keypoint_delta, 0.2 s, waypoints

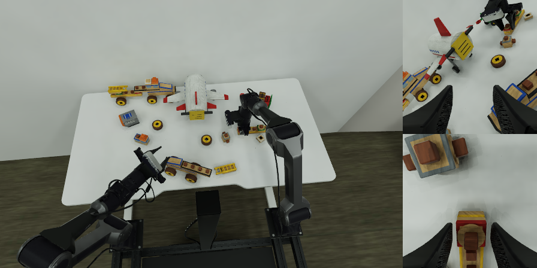R 183 976 587, -1 100 0, -9 0 100, 43. L -153 815 380, 51 35 79, 61 50 -61, 45. Camera 1007, -1 87 50, 100 1 0

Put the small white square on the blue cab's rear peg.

R521461494485501497511498511 L501500499501502500495498504
